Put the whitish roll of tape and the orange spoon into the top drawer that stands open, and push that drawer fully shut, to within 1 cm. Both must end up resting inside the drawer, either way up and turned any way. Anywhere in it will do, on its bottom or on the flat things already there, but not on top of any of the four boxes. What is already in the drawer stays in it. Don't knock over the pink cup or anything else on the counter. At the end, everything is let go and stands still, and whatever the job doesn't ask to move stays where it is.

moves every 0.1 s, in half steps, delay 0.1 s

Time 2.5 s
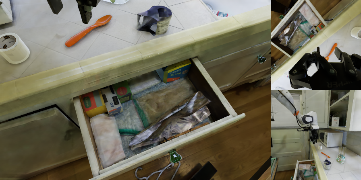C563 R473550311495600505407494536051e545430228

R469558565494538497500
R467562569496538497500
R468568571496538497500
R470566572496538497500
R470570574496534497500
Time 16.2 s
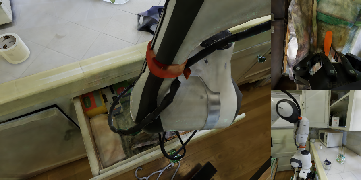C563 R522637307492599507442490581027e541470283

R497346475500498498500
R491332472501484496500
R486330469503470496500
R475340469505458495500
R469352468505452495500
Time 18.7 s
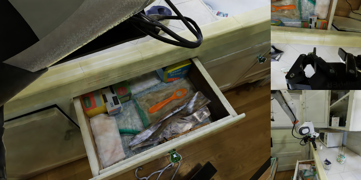C563 R467570309480596517413491452073e540433237

R415496520501466494508
R408496521503462494507
R421498520503468496505
R415500520503464496500
R408502523503462494500
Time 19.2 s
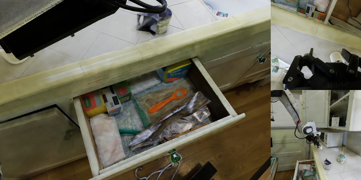C563 R454570313478596517425494434085e535437243

R417502521503466494500
R412504522503468496500
R414506522503468496500
R417506521503470496500
R430506517501476496500
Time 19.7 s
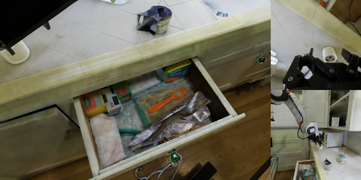C563 R441570316476596515441498419085e531441249

R438506515499482496500
R447504512499486496500
R451502511499490496500
R455502510499492496500
R460502507499492496500
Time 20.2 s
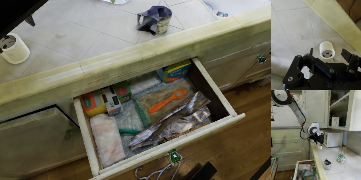C563 R433571318475596514450499413085e527445254

R469502504499494496500
R471502505
R471500505
R469500504
R473500503
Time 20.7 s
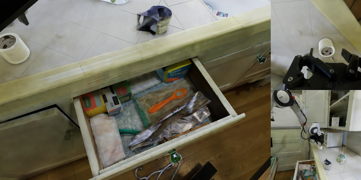C563 R429572319474596514452500412085e526447255

R479500502
R486500501
R487498502
R490498500
R494498501
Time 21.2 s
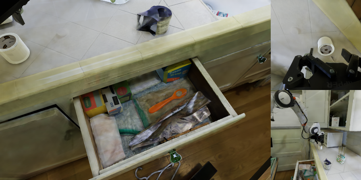C563 R427572320475596513453500412085e524448256

hold
hold
hold
hold
hold
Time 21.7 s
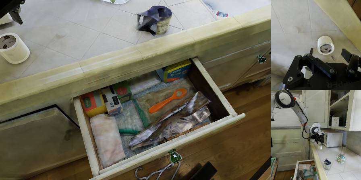C563 R426572320476596513453500412085e523449256

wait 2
R489524506
R479548512
R477548512
R475556516
R473554515
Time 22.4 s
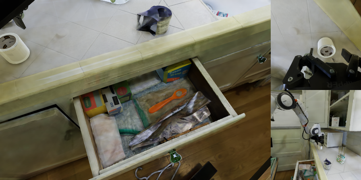C563 R425576320478597512452500412085e521451258

R474548518
R477534516503500505500
R479530514503500505500
R481524513503500505500
R484518511503500505500
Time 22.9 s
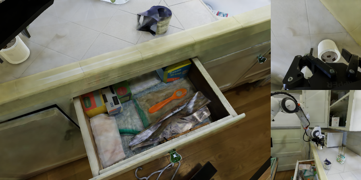C563 R423584321478597512453500412085e517457261

R486512510503500505460
R488506508503500507460
R488502508503500507460
R491500506503500505460
R493500507503500505460
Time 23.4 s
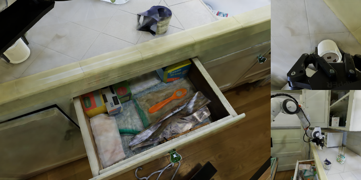C563 R422586322478597512453500412060e516458262

R493500505503500505460
R495500503502500502460
R498500502502500502460
hold
hold
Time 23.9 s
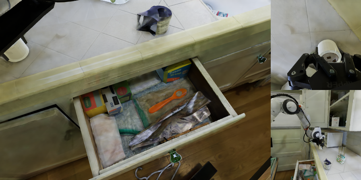C563 R421586323476596513452500412059e516459262

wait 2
R507488493
R512476490
R512476490
R514476488
R514478488
R514480488
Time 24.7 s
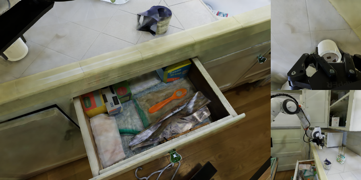C563 R421585323475596514453500412059e516458262

R512482488
R512482490
R512484492
R509486494
R507492495
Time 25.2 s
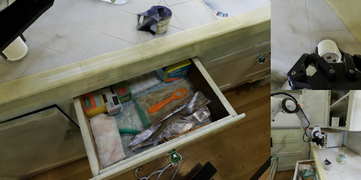C563 R422584322476596514453501412059e517457261

R503498496
hold
R496504499
R496504499
R496504499
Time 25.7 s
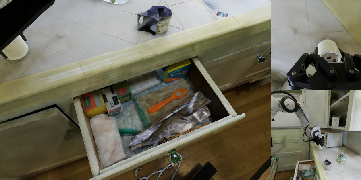C563 R423583322476596514453501412059e518455260

R496504501
R496504501
R498504502
R498504502
R498504502
R498504502
R498504502
R497502504
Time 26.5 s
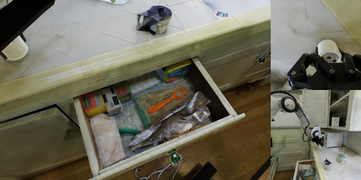C563 R423583321476596514452500412059e518456260

R497500504
R495500503
R497500504
hold
hold
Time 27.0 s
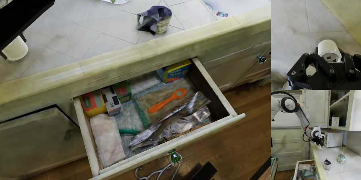C563 R423583322476596513452500412059e518456261

hold
hold
hold
R520478492
R537456485
R573430471498502498490
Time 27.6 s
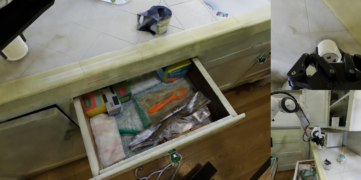C563 R423583322475596513453500412058e519455260

R606408457499504496490
R622408446499508496490
R627418441501510494490
R626432436501512494490
R598454447501508494490
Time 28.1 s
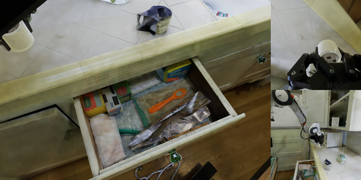C563 R435571318476596512449498414058e528445253

R595466449501510496490
R599472450501510496490
R607474449501512496490
R587476459503510496490
R589478460503512496490
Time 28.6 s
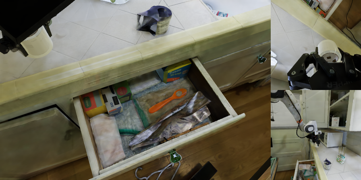C563 R450567310479597511444498417058e535437243

R592484456502512498490
R603492452502514498490
R584492463504510499490
R586498465506512499490
R586506465506514499490
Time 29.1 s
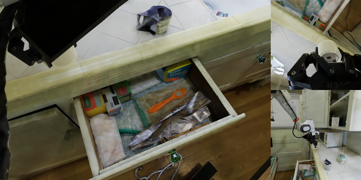C563 R463567304483598510439497421058e540433235

R595516461506516499490
R577510472506512501490
R574520473506514501490
R574528475506514499490
R582538475506516499490
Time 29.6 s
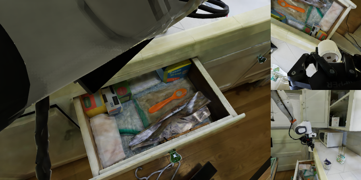C563 R475572297485598510434497425058e543431230

R566528482506514499490
R562538483506514499490
R556546486506516501490
R560562485506518499490
R547552489504514501490
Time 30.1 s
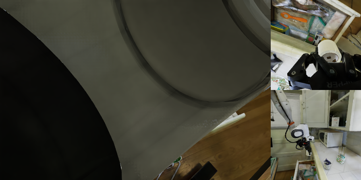C563 R486580293488599511429499429058e543431232

R541562489504514501490
R534568490502514502490
R534580490502516502490
R523566486502512502490
R515572485500512502490
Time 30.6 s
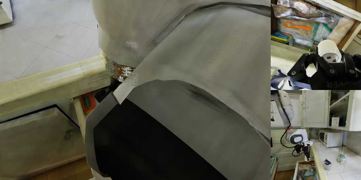C563 R495592292491599512424501435058e539435242

R508576487502512502490
R508584491502512502490
R505568497502510502490
R504574503501508504490
R502580509501508504490
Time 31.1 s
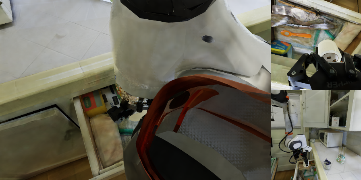C563 R499606290493599511421501439058e528444251

R502590509503508505490
R501572506503506505490
R499574508503506505490
R496568509503504505490
R494562511503504505490
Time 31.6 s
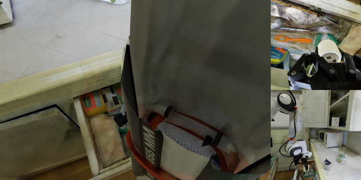C563 R500620290493599510420501440058e518456260

R494556509503504505490
R493538507503504505490
R491532504503504505490
R489524502503504505490
R489520502503504505490
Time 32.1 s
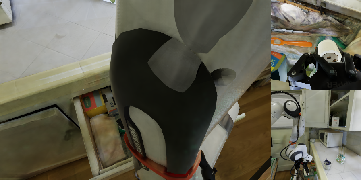C563 R501629292494599511420501440058e513465265

R490518500503504505490
R490514498503504505490
R488514498503504507490
R488514498503504507490
R490512498501504506490
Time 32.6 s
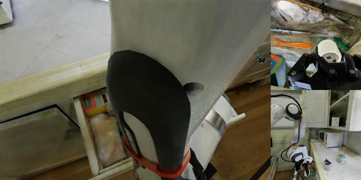C563 R500633293494599511420502440058e510469267

R490506498501504504490
R490502498501504504490
R491496496503506507490
R493494495501506506490
R493494495501506506490
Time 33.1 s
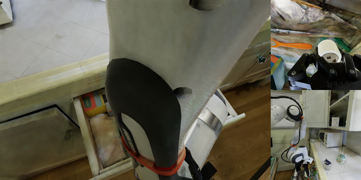C563 R500636293494599511420502440058e509472267

R493492495501504506490
R495494493501504504490
R497494493
R501496492
R501496494
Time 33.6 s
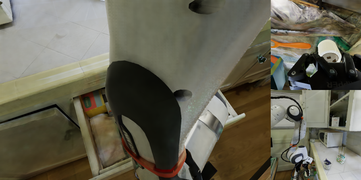C563 R499635293492599512419500442058e509472267

R501496496
hold
hold
hold
hold
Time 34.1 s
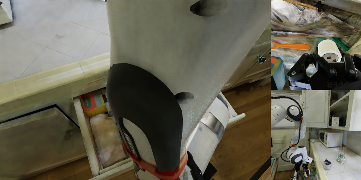C563 R499635292492599512419500442058e509472267

hold
hold
R502498502
R502498502500500500514
R502498502500500500512
R502498502500500500512
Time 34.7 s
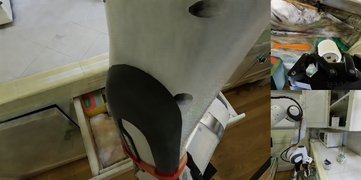C563 R499635292492599512419500442062e509472267

R502498500500500500505
hold
hold
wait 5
R502466498
R503432494
